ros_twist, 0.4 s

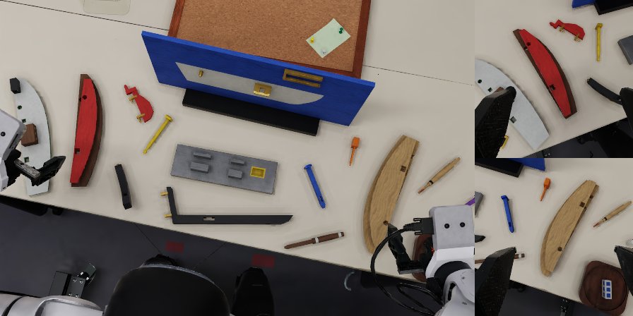R 234 -303 185, 66 20 -73, 29 -96 0, 82. L 242 296 186, 64 -23 -73, -34 -94 0, 82. Camera 82 -54 940, 26 5 -96, 20 -98 0

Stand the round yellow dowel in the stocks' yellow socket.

right_twist: {linear: {x: 0.007, y: 0.037, z: -0.013}, angular: {x: 0.15, y: -0.20, z: 0.25}}
right_gripper: {position: 0.082}
left_twist: {linear: {x: 0.028, y: -0.022, z: -0.018}, angular: {x: 0.26, y: -0.08, z: -0.34}}
left_gripper: {position: 0.028}
